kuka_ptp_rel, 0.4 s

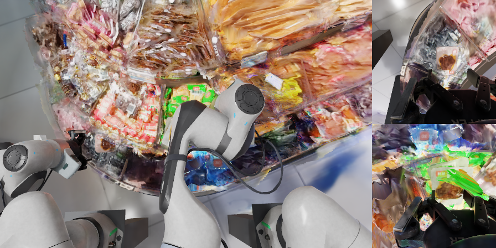R joints -47 -79 92 -156 100 109 -29, 359 -85 965, 20 15 -97, -8 99 14, 65. L joints -67 -63 133 -156 120 152 48, 302 366 814, 25 -23 -94, 97 0 26, 78. Camera 78 9 1852, 28 -1 -96, -4 -100 0

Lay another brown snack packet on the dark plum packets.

R: PTP_REL {A1 0.87, A2 0.25, A3 -3.97, A4 -0.28, A5 -3.62, A6 -1.19, A7 0.78}
R: GRIP(64.9)
L: GRIP(78.2)
